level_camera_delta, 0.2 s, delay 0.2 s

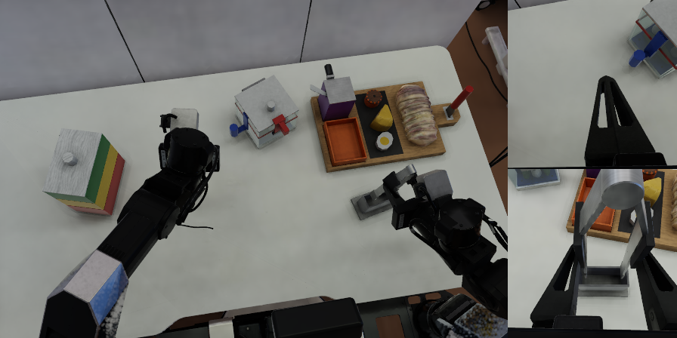R 275 756 233, -31 48 82, 94 1 35, 46. L -113 748 322, 3 61 79, 100 1 -4, 0. Camera 922, 0 95 33, 100 0 0

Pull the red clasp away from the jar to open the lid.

R500500500500500500497 L554508513504498500500
